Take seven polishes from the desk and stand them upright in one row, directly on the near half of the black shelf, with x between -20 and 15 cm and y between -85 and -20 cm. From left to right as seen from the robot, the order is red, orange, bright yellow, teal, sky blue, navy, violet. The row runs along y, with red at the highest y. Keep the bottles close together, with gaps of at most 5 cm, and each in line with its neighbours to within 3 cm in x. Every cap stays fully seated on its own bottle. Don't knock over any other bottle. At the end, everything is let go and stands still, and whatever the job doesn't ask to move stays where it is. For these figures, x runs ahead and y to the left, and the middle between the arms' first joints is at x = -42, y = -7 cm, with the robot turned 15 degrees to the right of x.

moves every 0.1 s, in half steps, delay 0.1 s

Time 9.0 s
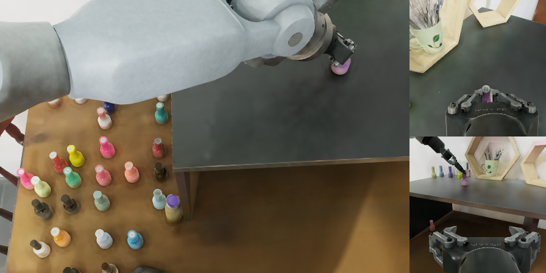C562 R608674308461529588591498541102e583684179 L561658375557571541559500419016e438581304

hold
hold
L498502500
L496502500
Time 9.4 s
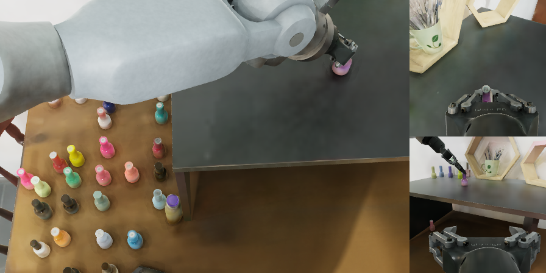C562 R608674308461529588591498541102e583684179 L561658375557571541559500419016e439581304

L498502500500500500518
L498502500500500500518
L500502500500500500516
L500500500500500500505
L494492497
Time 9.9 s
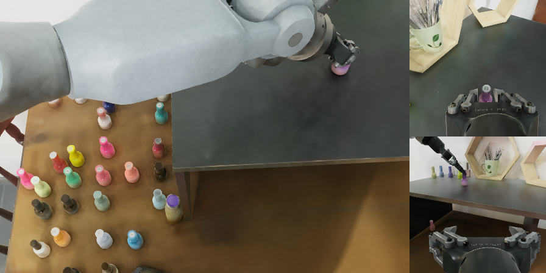C562 R608674308461529588591498541102e583684179 L561658375557571541559500419032e438581304

L485484491
L466474485
L452466478
L424468479500498500500
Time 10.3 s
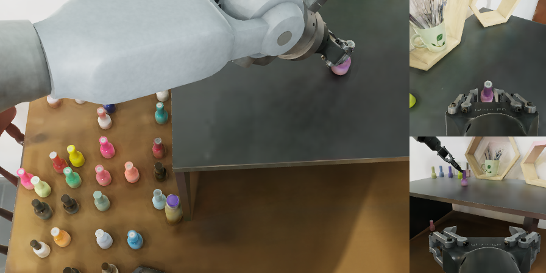C562 R608674308461529588591498541102e583684179 L556655374557571542559500419032e432579302

L405474477500494500500
L386486481498492502500
L380496483498490502500
L373506494498486502500
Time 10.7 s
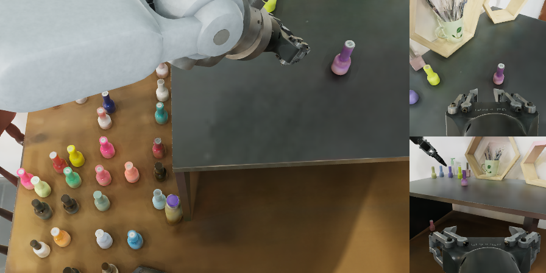C562 R608674308461529588591498541102e583684179 L535650371555571544563500423032e415575296

L375512496496486502500
L377516499496484502500e425492451
L376518506498482502500e429494448
L376526508498482502500
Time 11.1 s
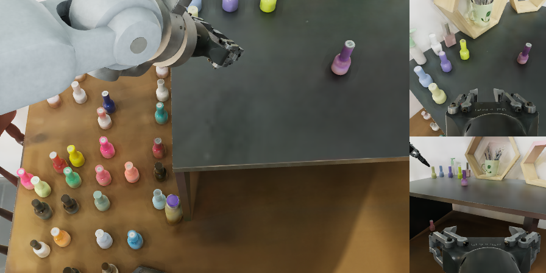C562 R608674308461529588591498541102e583684179 L509652372548572549572499431032e398574287

L377532512498482502500
L381542517498480502500
L383548519498480502500
L389560520496480502500e464518475
